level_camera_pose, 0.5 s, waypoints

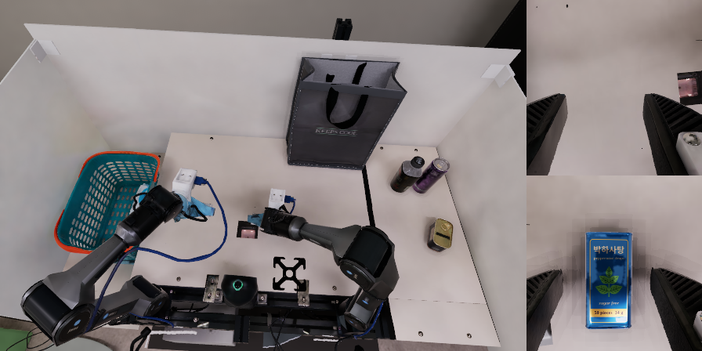R 65 915 391, 8 92 38, 99 -3 -15, 73. L -187 790 382, 7 91 40, 98 1 -19, 64. Camera 1084, 2 85 53, 100 -3 0
R516729348508592538599497485073 L453697345507591540598501481064

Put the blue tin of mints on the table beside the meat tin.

R517730349508592538599498484064
